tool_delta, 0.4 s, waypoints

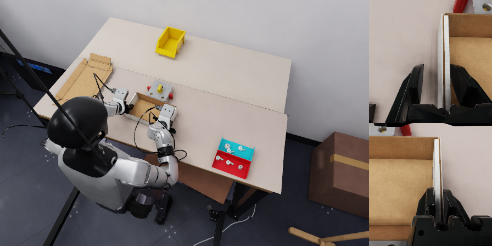R -67 911 536, 27 73 63, 92 0 -40, 9. L -266 909 629, 26 73 64, 93 0 -37, 37. Camera 937, 0 86 50, 100 0 0

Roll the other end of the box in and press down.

R487495492502498497529 L531495463490522512501
